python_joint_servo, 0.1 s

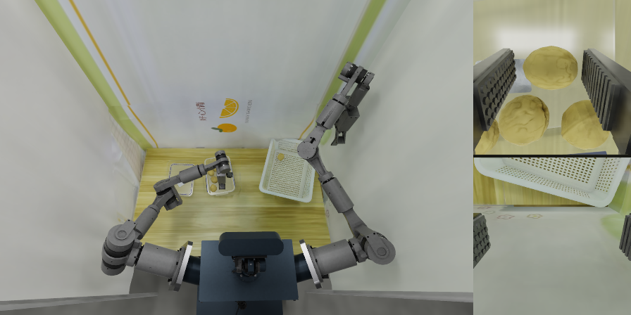R joints -158 -100 -14 -65 93 -129 52, 476 -383 409, -1 1 -100, 100 0 -1, 81. L joints 26 101 -45 -71 -49 103 16, 419 94 30, 0 0 -100, -100 0 0, 47. Camera -97 45 1324, 46 -2 -89, -2 -100 1
right.servo_j([-2.759, -1.746, -0.248, -1.132, 1.623, -2.245, 0.899])
right.gripper.move(0.081)
left.servo_j([0.457, 1.765, -0.781, -1.245, -0.851, 1.803, 0.283])
left.gripper.move(0.047)

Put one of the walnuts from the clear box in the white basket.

left.servo_j([0.464, 1.753, -0.751, -1.244, -0.858, 1.774, 0.277])
left.gripper.move(0.027)
